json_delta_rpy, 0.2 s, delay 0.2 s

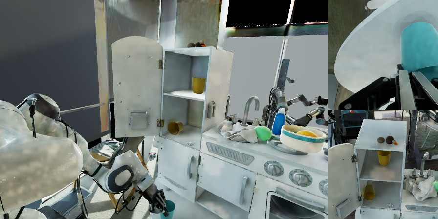R 473 -90 -365, 14 -63 -76, 98 21 0, 6. Camera -79 -351 282, 86 45 -24, 48 -88 4

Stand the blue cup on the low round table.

{"arm": {"position": {"x": -0.5, "y": 0.3, "z": -0.4}, "rotation": {"roll": 0.2, "pitch": 0.1, "yaw": 0.0}, "grip": 0.00}}
